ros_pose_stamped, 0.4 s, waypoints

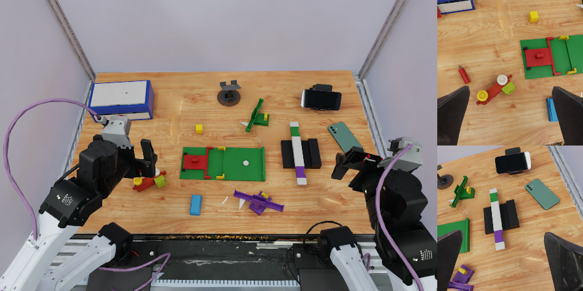R 156 -318 319, 96 -12 -24, -17 -97 -19, 91. L 206 233 257, 87 -18 -46, -16 -98 8, 90. Camera -196 -4 958, 52 2 -85, 1 -100 -2
right_pose: {position: {x: 0.1557, y: -0.3184, z: 0.3188}, orientation: {x: -0.776, y: 0.125, z: -0.618, w: 0.020}}
right_gripper: {position: 0.0910}
left_pose: {position: {x: 0.2060, y: 0.2326, z: 0.2573}, orientation: {x: 0.852, y: -0.050, z: 0.516, w: 0.074}}
left_gripper: {position: 0.0904}

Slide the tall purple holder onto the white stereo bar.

right_pose: {position: {x: 0.1794, y: -0.2912, z: 0.2951}, orientation: {x: -0.820, y: 0.151, z: -0.547, w: 0.073}}
